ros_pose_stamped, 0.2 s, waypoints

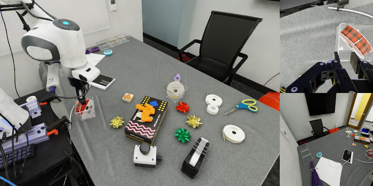R 312 -167 153, -13 14 -98, 30 95 10, 27. Camera 274 -713 614, 40 62 -68, 81 -58 -5
pose: {position: {x: 0.3124, y: -0.1666, z: 0.1530}, orientation: {x: -0.145, y: -0.985, z: -0.060, w: 0.075}}
gripper: {position: 0.0274}

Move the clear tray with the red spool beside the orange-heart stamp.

pose: {position: {x: 0.3168, y: -0.1746, z: 0.1471}, orientation: {x: -0.144, y: -0.985, z: -0.063, w: 0.068}}
gripper: {position: 0.0278}
